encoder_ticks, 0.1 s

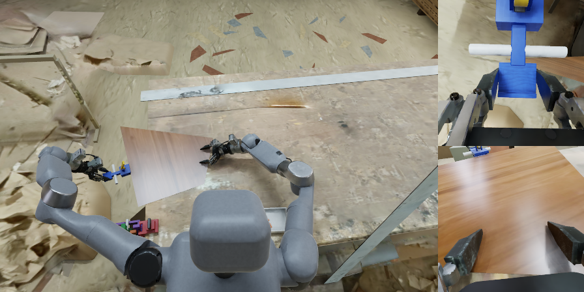R joints 14 70 -72 47 68 9 -53, 610 109 8, 1 89 -45, 100 0 0, 87. L joints 135 30 -55 -41 -72 -24 73, 480 586 5, 19 -44 -88, -92 -39 0, 46. Camera -113 31 1141, 57 -2 -82, 0 -100 2
2210,2848,1223,2582,2826,2150,1445,87,3584,2392,1424,1585,1231,1773,2876,46

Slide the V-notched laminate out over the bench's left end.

2210,2847,1221,2581,2824,2148,1445,86,3565,2393,1431,1551,1244,1790,2857,0
